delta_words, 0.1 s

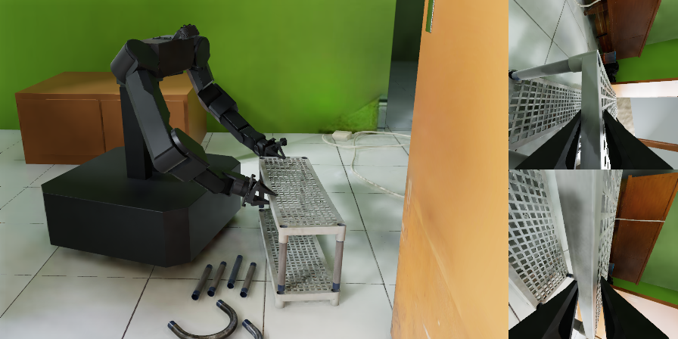R 59 703 1639, 94 35 -1, 35 -94 4, 30. L 116 701 2029, 66 27 -70, 3 -94 -34, 32. Camera 972, 0 34 94, 100 0 0

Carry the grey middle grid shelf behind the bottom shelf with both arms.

R right 2 up 16 away 4 tipaway 1 tipright 1 close 10 L right 7 up 18 away 4 tipright 2 close 10
